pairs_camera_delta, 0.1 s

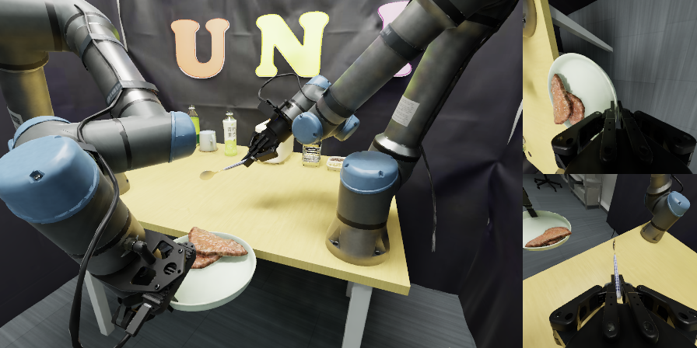R -44 -37 816, -71 70 10, -45 -55 70, 10. L -157 216 459, 14 72 68, -37 68 -63, 8. Camera 427, 1 -92 -38

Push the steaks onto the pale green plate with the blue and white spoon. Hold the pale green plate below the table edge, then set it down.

R: position x=+0 y=+0 z=+1 rotation rx=+0.1 ry=+0.1 rz=+0.1 grip=-10 | L: position x=+0 y=-2 z=+4 rotation rx=+0.1 ry=-0.7 rz=-0.3 grip=-8
